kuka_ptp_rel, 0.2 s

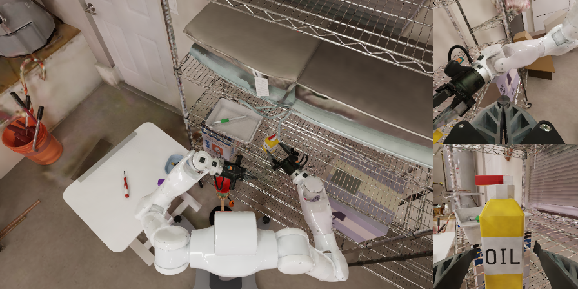R joints -104 -46 101 -114 43 12 25, 482 -219 217, 83 56 -4, 56 -83 -1, 74. L joints 51 -60 -54 -118 -24 32 -64, 295 -104 290, -16 -92 -37, -92 27 -28, 0. Camera -100 42 1297, 49 1 -87, 1 -100 -1

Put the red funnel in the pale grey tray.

R: PTP_REL {A1 -3.94, A2 -0.08, A3 3.58, A4 -1.25, A5 0.62, A6 -0.83, A7 1.44}
R: GRIP(74.5)
L: PTP_REL {A1 0.29, A2 1.55, A3 0.19, A4 0.23, A5 0.60, A6 0.04, A7 -0.25}
L: GRIP(30.0)
